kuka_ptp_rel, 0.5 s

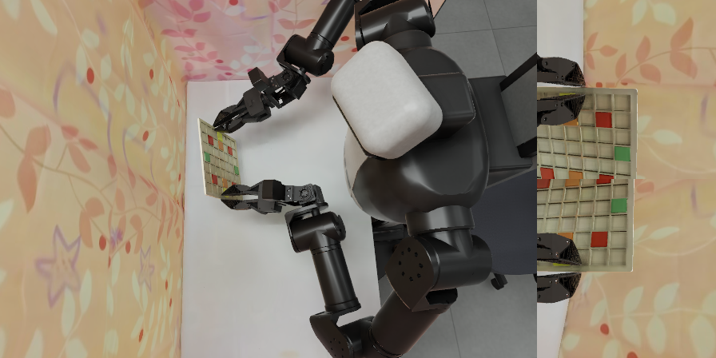R joints 23 -66 25 -130 -52 -6 -32, 408 -214 166, 89 24 -39, 22 -97 -8, 9. L joints -26 37 -80 -123 52 2 73, 399 0 165, 90 -16 -40, -15 -99 7, 9. Camera 296 221 1175, -2 -25 -97, -100 10 0

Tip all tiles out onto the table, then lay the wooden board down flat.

R: PTP_REL {A1 0.13, A2 5.00, A3 1.74, A4 5.12, A5 8.97, A6 -6.21, A7 1.25}
R: GRIP(3.5)
L: PTP_REL {A1 1.43, A2 -0.55, A3 -0.83, A4 4.59, A5 -9.19, A6 -4.06, A7 -3.82}
L: GRIP(4.1)
